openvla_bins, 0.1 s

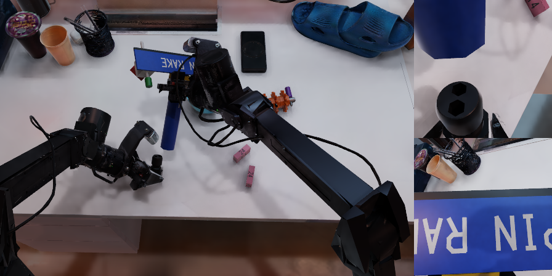R -61 -117 797, -55 -31 78, 82 -1 58, 34. L -121 84 856, 70 30 65, 54 37 -75, 31. Camera 843, -3 -46 -89

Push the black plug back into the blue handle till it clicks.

128 128 128 128 128 128 67 131 126 130 128 128 128 59
